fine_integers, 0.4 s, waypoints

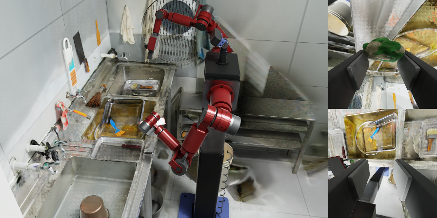R 457 -225 552, 22 17 -96, 1 -99 -17, 36. L 403 139 222, 24 -55 -80, 91 41 -1, 44. Camera 110 1553 1364, 12 -82 -56, -99 -14 0
45690,-22533,55207,-29517,188,-3240,3621,40325,13877,22199,13918,21541,-4719,4432

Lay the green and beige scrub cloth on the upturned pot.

45700,-22517,55188,-29521,201,-3231,3578,44917,20232,27638,10443,23083,-3533,3338
